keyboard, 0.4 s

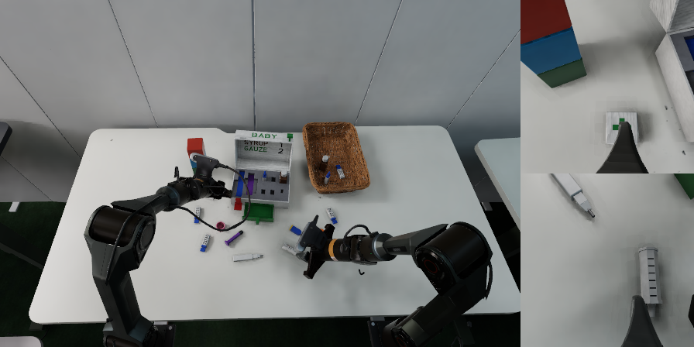R 135 907 327, -51 81 28, 49 0 87, 36. L -139 871 526, 20 80 57, 95 -1 -33, 51. Camera 963, 1 84 55, 100 -1 0

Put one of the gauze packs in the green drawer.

L> a14 f5 s1 k2 j1
